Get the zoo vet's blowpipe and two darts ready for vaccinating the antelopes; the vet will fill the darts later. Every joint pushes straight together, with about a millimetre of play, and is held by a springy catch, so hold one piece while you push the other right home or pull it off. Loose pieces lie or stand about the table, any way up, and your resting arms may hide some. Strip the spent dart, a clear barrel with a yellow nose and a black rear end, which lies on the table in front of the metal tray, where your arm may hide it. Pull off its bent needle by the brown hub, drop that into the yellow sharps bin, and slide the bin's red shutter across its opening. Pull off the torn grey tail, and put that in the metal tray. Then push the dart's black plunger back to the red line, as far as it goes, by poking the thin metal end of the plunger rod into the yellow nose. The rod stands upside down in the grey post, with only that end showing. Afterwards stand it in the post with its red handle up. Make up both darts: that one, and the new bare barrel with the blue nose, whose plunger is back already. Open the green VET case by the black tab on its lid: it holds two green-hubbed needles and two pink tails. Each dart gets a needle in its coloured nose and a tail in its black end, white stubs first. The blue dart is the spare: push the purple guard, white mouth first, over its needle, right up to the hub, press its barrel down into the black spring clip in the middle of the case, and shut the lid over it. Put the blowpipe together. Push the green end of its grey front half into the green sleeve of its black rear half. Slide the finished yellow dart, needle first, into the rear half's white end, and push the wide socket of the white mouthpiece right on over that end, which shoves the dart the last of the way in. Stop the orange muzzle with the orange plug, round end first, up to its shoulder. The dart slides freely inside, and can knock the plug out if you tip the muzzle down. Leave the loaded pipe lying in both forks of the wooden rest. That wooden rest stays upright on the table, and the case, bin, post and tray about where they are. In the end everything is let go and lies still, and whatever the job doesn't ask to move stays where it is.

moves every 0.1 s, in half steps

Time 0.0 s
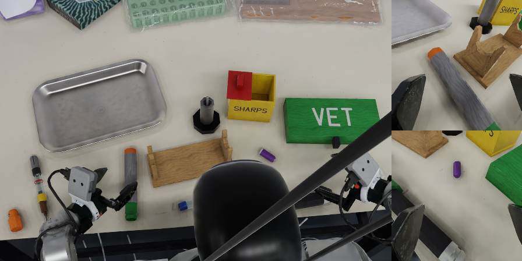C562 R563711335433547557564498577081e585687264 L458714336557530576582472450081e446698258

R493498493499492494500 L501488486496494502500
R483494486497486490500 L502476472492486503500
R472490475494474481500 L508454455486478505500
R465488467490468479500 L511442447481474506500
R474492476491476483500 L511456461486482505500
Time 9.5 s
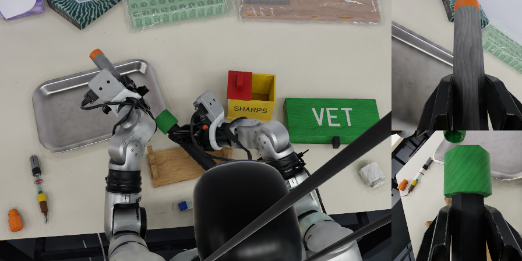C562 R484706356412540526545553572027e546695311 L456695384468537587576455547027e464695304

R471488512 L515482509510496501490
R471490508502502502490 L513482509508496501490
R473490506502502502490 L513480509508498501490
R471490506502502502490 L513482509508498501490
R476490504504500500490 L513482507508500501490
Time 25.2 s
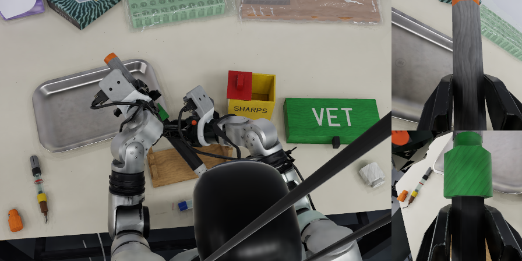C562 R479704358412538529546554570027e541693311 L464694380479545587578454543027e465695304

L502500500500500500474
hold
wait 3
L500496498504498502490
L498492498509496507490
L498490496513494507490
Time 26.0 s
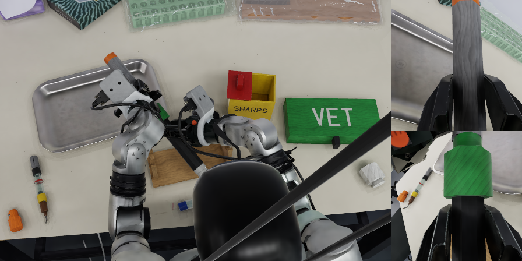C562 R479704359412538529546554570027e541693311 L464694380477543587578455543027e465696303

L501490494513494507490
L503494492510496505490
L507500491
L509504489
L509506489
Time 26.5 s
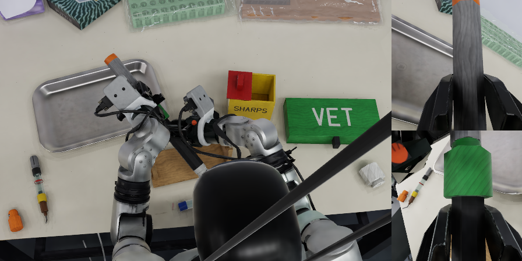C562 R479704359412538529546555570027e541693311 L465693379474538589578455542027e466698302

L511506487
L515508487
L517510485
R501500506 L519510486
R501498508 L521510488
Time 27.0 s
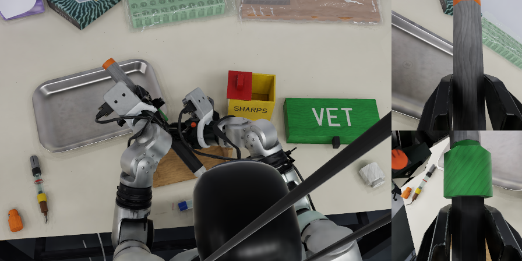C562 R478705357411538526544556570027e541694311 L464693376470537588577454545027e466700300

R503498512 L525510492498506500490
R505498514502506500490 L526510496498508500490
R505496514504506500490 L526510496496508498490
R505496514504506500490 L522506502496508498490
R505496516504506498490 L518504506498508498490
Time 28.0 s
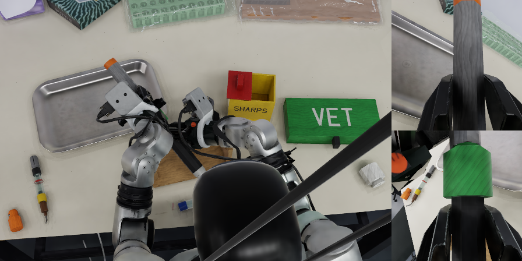C562 R478704357411537527545556569027e541694311 L465694376472537588578455544027e467700300

R503496510 L514504501498506498490
R504500504 L504502500
R502500504 L506502501
L504502500
L504502500
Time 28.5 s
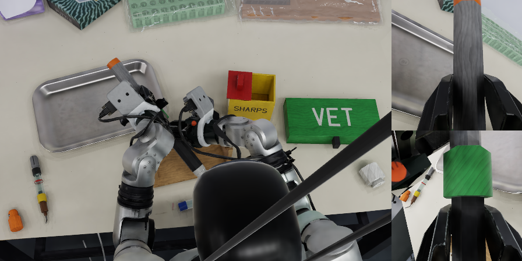C562 R478704358411537528545556569027e541694311 L466694376473538588578455543027e467700300

L504502500
L504502500
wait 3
L502500500500502500514
L502500498500502500514
L502500498500500500512
R497502490 L494498499
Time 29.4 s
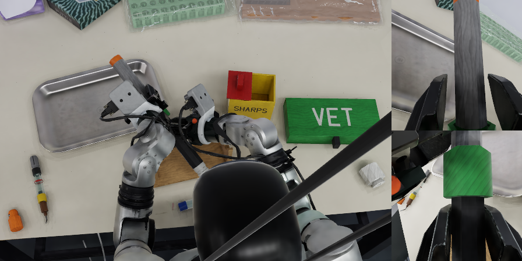C562 R479704360412537531547554570027e541693312 L468694376475538589579455541039e467700300

R497502490 L492500499
R499502492 L490500499
R499500494 L492500499
R498500496 L497496488
L498492476
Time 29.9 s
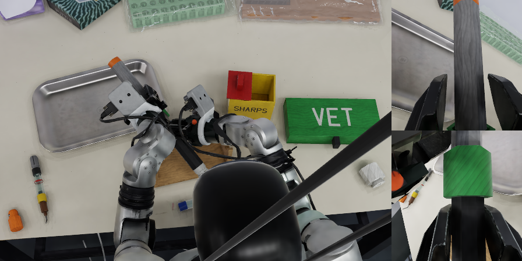C562 R479704359412537529546555570027e541693311 L467694375473538588578455543039e467700299

L510480457
L519474445
L504486434498504502500
L486504429494506505500
L483510446494506505500
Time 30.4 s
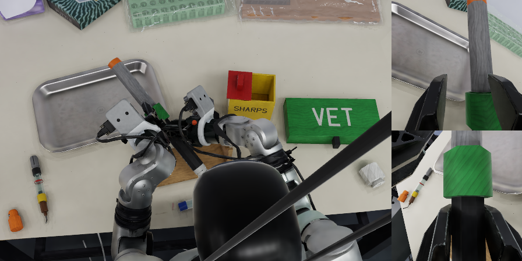C562 R479704359412538529546555570027e541693311 L466692363472540587579458544039e465703293

L478514450495506506500
L470522447495506508500
L459528438495506510500e476520434
L459530444497506510500e478516428
L454532448497504512500
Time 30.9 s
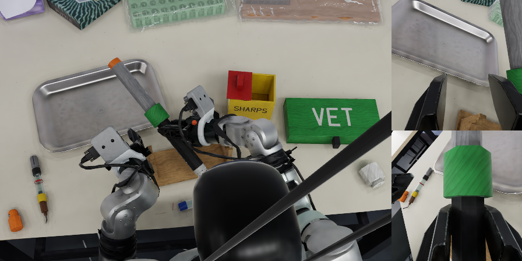C562 R479704359412538529546555570027e541693311 L458699350472542586583465544039e460707280

L450536452497502514500
L446532455499500514500
L442530455499500514500
L438526454499500516500
L436520450497500516500
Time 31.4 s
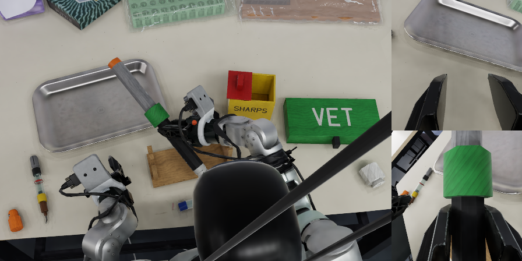C562 R479704359412537529546555570027e541693311 L447708340469543585587476544039e455705262

L434514446497500516500
L437508444497500514500
L435504442495500514500
L435502442493500511500
L433502440491500511500e483446436
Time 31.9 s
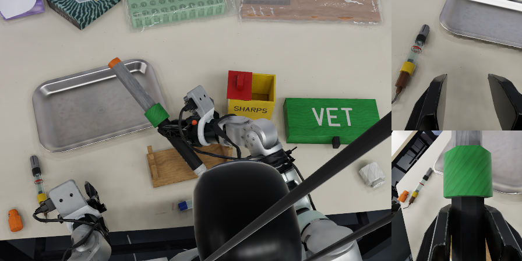C562 R479704359412537529546555570027e541693311 L434711327467545583589486543039e453698247

L449500459493500507500e486458459
L449502463493500507500
L441508459494500505500
L428516446489500509500
L420520449489500511500
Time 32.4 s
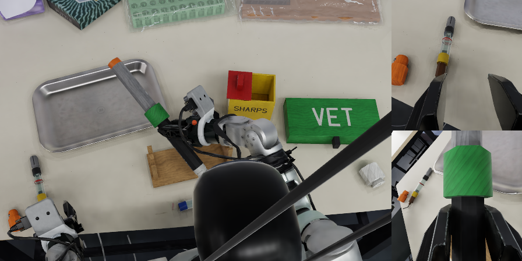C562 R479704359412537529546555570027e541693311 L424714319467549581591492542039e451690239

L418524453489500511500
L421526457489500511500
L439518467491498509500
L448516471493498507500
L452514474494498505500
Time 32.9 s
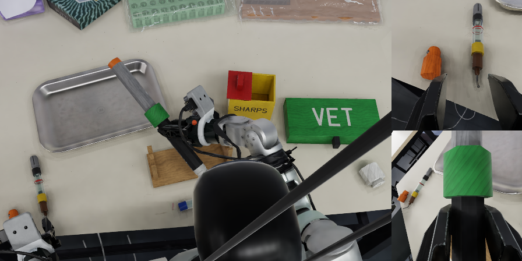C562 R479704359412537529546555570027e541693311 L413720313467552579591497540039e450688238

L454514476493498507500
L460512480495498506500
L466510481495498506500
L469508483495498506500
L473506484495498506500
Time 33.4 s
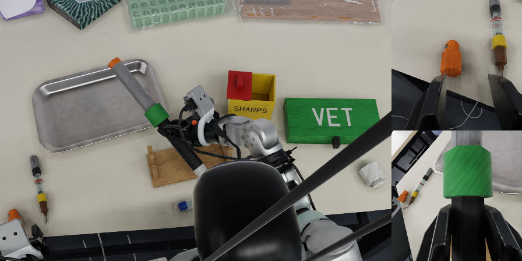C562 R479704359412537529546555570027e541693311 L407723311466553578592500540039e449688239

L475504484
L475504484
L475502486496500504500
L479500488
L483496488
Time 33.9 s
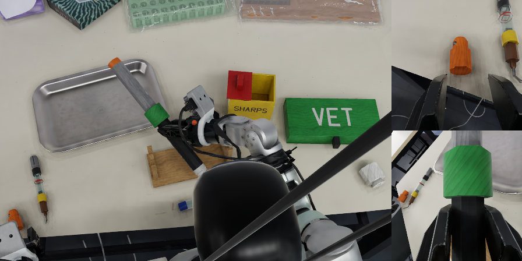C562 R479704359412537529546555570027e541693311 L405725310466554577592501539039e448688240

L487496489
L489494489
L489494489
L489494489
L489494491
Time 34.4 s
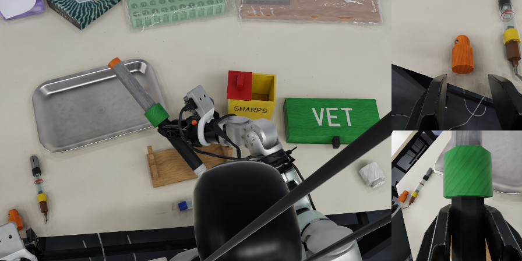C562 R479704359412537529546555570027e541693311 L404725309466554577592502539039e448687240

L491494493
L494496495
hold
hold
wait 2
L497506508
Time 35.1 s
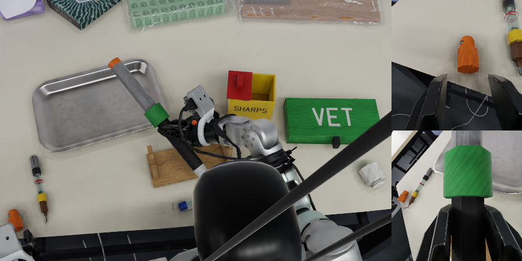C562 R479704359412537529546555570027e541693311 L403724309465554576592503540039e447687240

L495510516
L492516521500502500500
L494520522
L494522520
L496520520
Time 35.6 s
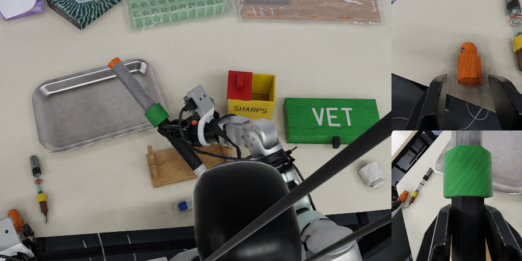C562 R479704359412537529546555570027e541693311 L401727313465553577592503540039e446689244

L496518518
L497514516
L497512514
L499510512
L501508508500502500461
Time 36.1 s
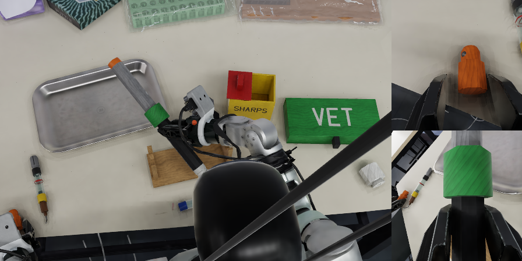C562 R479704359412537529546555570027e541693311 L400729315465554577592503540033e445691247

L503504506500504500461
L503502506500504500475
L503502506500502500478
L504502504500502500478
L504502502500500500478
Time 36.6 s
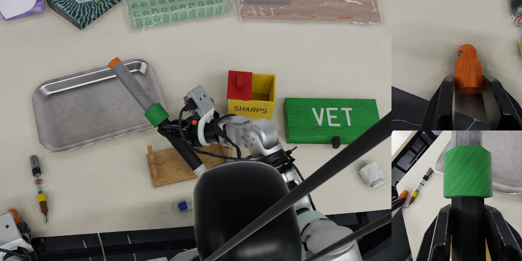C562 R479704359412537529546555570027e541693311 L400729316466554577592503539024e445691247

L502494502
L502486502
L502472500
L498458500
L498446500
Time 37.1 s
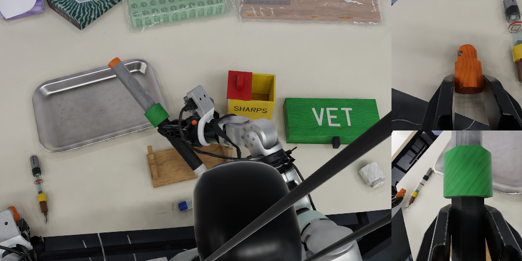C562 R479704359412537529546555570027e541693311 L401726316466554577592503538024e444689246

L498438500
L498454500
L498474502
L496490500
L496494500
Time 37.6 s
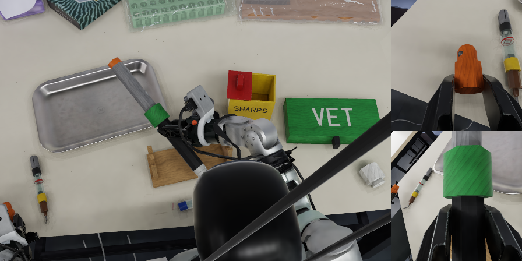C562 R479704359412537529546555570027e541693311 L401719316466554577592503539024e443686245

L496494500
L496494500
L498496500
hold
hold
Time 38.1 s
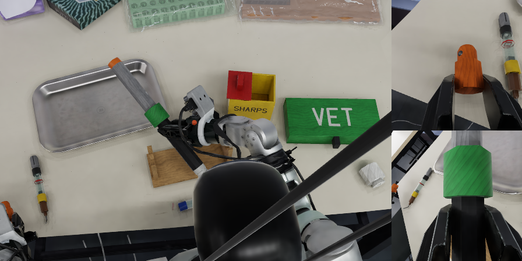C562 R479704359412537529546555570027e542693312 L400718316466554577592503539024e442685245

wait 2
R508486499506496497490 L514500505498508498490
R516472499513492493490 L529500513496516496490
R530450497525482490490 L552498523493530491490
R535436493531476489490 L569498532493538487490
R541434491535474485490 L581494537491542485490
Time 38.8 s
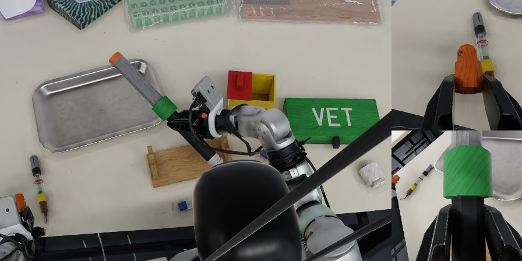C562 R484698359412539527543543579027e546690314 L407717320478557579597501526023e441683246

R537436489533474485490 L583492537493542485490
R527458494521484490490 L558492525495528490490
R525464494521484492490 L556488525497526490490
R531464495523482490490 L564482530497528490490
R532466503523488492490 L556482527499526492490
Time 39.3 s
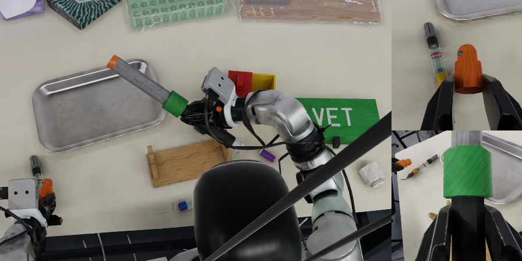C562 R491688357412543520532523592027e555683318 L420714326501560580600494502023e437679249

R528468502525486492490 L560482525497526492490
R532470505527486492490 L564478526497528492490
R535472511527490490490 L562476525497528492490
R534478507527488490490 L562476521495528492490
R536480507527486490490 L567472520495530490490
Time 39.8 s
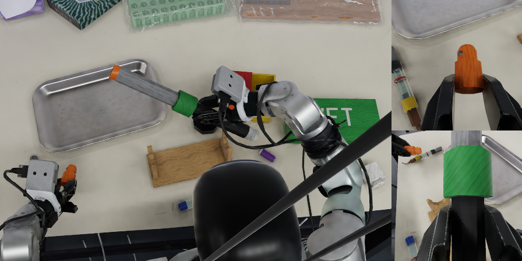C562 R497683356412546516519504598027e562678319 L434708333522562575597490480023e434675255

R535482511527490492490 L563472517495528492490
R533486509527488492490 L565474512493530489490
R537490509531486491490 L569472510493534489490
R535496513525492492490 L556476507495526492490
R535502511527490492490 L556480501493528491490
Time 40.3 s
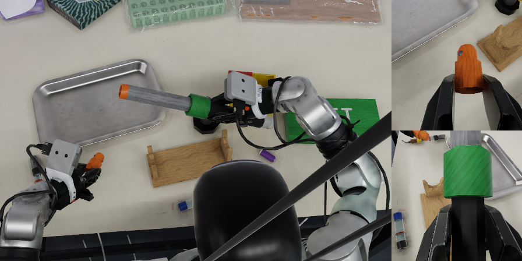C562 R503683355414549513506485599027e568675317 L448702335541563566590484459023e431669262

R539506509529488490490 L564476500493534491490
R549514512535486489490 L572470498493542491490
R547518512535484489490 L569476494491542489490
R547524512535484489490 L565480490491542489490
R549528514537484489490 L561484487493542491490
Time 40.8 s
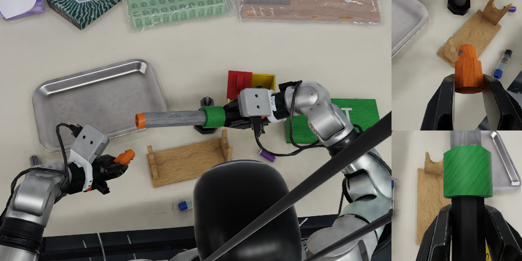C562 R511689354416553511490465593027e573677313 L463695334562564546571478434023e430662270

R547530514535484489490 L553490487493538493490e501490534
R545528514533488489490 L543494488495534494490
R539524513527492490490 L531508487490526497490
R535520513523494492490 L519512488490520501490
R529514515518496496490 L515508493494516501490
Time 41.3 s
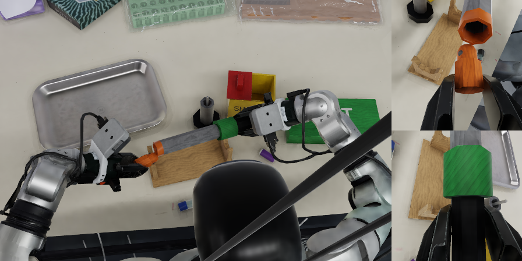C562 R517696354418556511476449583027e576679309 L473693332573562528553474419023e431662276

R527510514516498495490 L510506495496512502490
R525510514512500497490 L508502499498510502490
R525508512512500497490 L510498501500510502490
R525508512510502497490 L510498501500510502490
R523508512510502497490 L510498501500512500490
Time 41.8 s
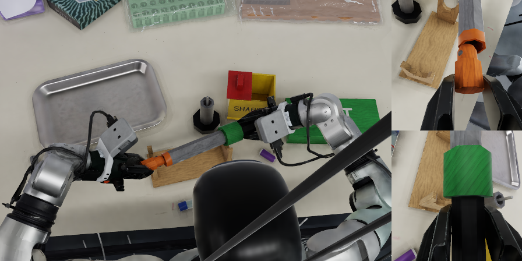C562 R520699354419558510470444577027e576680308 L476693331575563520546473415023e431664279

R521502516508504497490 L506498501500508500490
R517498516506506499490 L502498504
R515496513504506500490 L499498506
R513494513504506500490 L499496506
R513494513504506500490 L499496506
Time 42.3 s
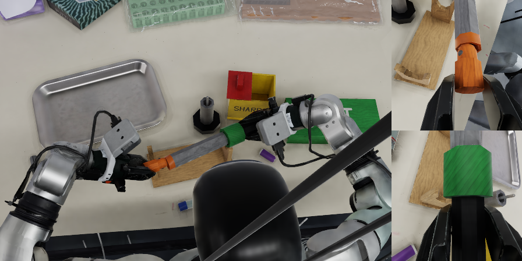C562 R521700354419558511469443576027e577680308 L477694330575563517543472414023e431665280

R513494515504508500490 L497496506
R509494513502506500490 L497496506
R507496507 L500498504
R504498504
hold
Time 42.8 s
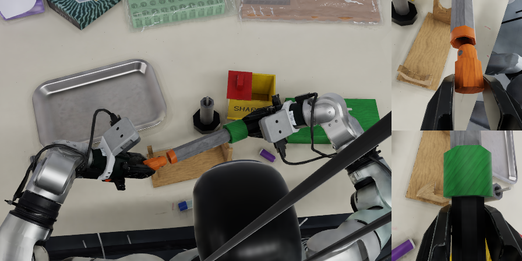C562 R522700356420558514471442576027e577680308 L477693331575563518543473414023e431665280

hold
hold
L504502502
L506506505502500498490
L507510507502500496490
L507510509
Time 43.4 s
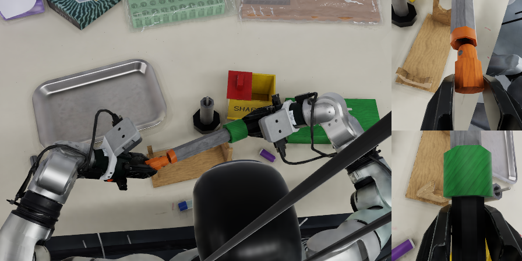C562 R522699356420558514471442576027e577680308 L478694332576562518543473414023e431666281

L509506509
L509504507
L510504505
L512504505
L514502505
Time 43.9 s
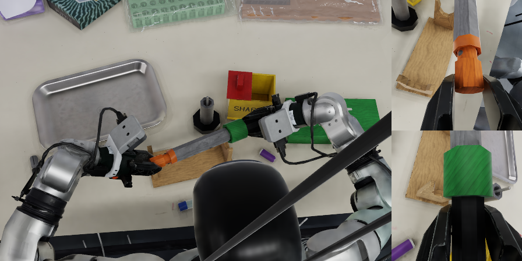C562 R522699356420558514471442576027e577680308 L480695334577561519543473414023e432668283

L516502505
L516502505
L518502504
L518502504
L518502504
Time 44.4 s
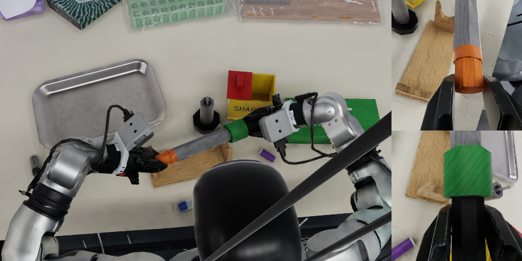C562 R523700356420559514471442576027e577680308 L482695335576562519543473414023e433669286

L514500501
R496498498 L512500501
R494496495 L510498499
R494498495 L510498499
R494496495 L504498496
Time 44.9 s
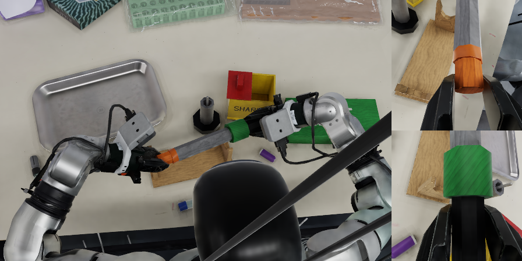C562 R523700356421560514471443577027e577680308 L483696335575563519544473415023e433670287

R494496497 L499496494
R494496497 L499496494
R496498498 L500496496
L502496498
L502496498
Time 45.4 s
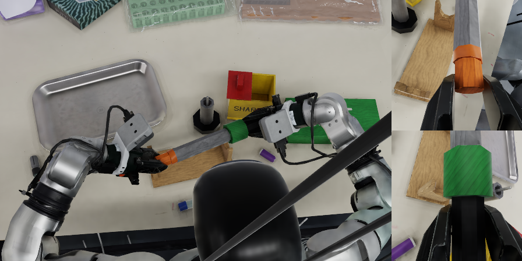C562 R523700356420559514471442576027e577680308 L482696335576562519544473414024e433669286

L504498498
L504498498
L504498498
L504498498
hold
